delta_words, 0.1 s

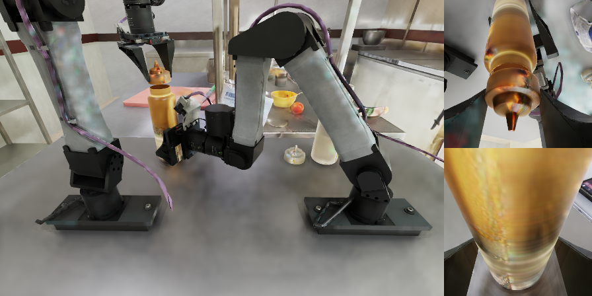R -158 307 552, -87 4 49, 49 -1 87, 86. L -162 108 558, 2 100 5, 77 -5 63, 55. Camera 339, -1 50 86, 100 2 0

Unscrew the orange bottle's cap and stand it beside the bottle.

R right 2 down 1 tipnear 1 tipright 1 open 1 L left 38 down 6 away 1 tipnear 1 ccw 2 close 41
